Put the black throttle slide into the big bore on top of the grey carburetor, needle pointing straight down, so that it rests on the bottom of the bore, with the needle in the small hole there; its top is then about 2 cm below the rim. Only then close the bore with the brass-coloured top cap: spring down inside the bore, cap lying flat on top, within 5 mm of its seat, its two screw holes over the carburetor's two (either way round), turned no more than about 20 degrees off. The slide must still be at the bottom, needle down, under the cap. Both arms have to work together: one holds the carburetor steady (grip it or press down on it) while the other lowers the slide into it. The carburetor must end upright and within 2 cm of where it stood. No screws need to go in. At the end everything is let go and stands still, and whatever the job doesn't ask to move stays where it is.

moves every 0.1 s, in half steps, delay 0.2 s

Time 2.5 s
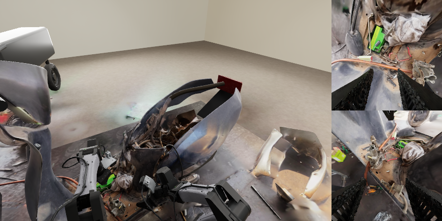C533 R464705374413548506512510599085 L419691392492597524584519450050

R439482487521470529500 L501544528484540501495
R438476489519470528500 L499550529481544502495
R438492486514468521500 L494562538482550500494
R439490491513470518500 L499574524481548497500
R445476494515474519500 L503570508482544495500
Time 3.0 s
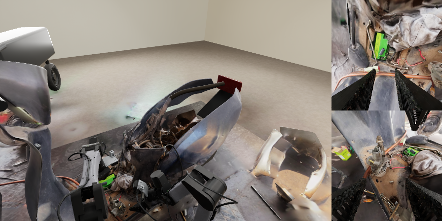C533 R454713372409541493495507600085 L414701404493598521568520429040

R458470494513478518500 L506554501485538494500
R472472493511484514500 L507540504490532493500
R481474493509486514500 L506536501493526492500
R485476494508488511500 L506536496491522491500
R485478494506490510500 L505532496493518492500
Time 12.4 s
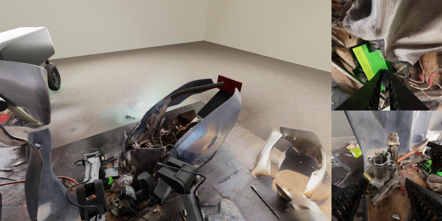C533 R439716368409532473471501596085 L413727409509599514531511406015

R504494497 L493514501499500506495
R505496496 L493514501499500506495
R505496496 L493514501500500504505
R505498496 L493514501
R505498496 L493514501
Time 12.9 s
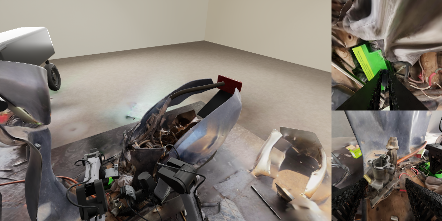C533 R439715368409530473471500596085 L413727409509599514531510406014

R505498496 L493514501
R505498496 L493514501
R505498496 L493514501
R504498497 L493514501
R501496498 L493514501
L493514501
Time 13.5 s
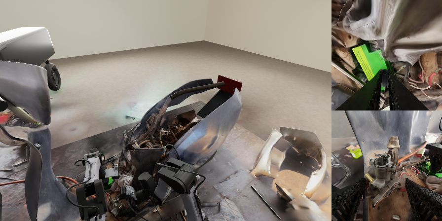C533 R440715368408530473472500596085 L413727409509599514531510406014

L493514501
L493514501
L493514501
R500498500 L493494496504498505500
R499496502 L495474493511498501500
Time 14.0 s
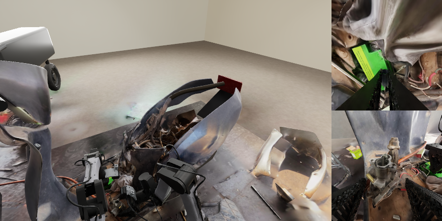C533 R440715368408529473472501596085 L413727409509599514531511406014

R499496502 L498450486515494497500
R499494502 L500428478518492491500
R499494502 L507406470523490485500
R499494502 L516386470529490479500
R499494502 L515388488532490481500
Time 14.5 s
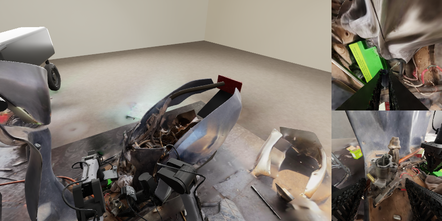C533 R440715368408529473472501596085 L413725403512598517534512407014

R499494502500500500495 L522382491535488475500
R501494503500500500495 L530388486535486471500
R499494502 L530406486528488472500
R499494502 L532400485532486469500
R499494502 L540394483534484464500
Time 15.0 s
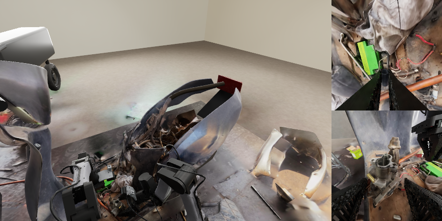C533 R440715368408529473472501596080 L415711395525592530543518411014

R499494502500500500495 L549388471535482457500
R499494502500500500495 L548376473539482455500
R501494503500500500490 L548374477542482454500
R499494502500500500490 L550378476540482453500
R499496502500500500490 L553388476540482453500
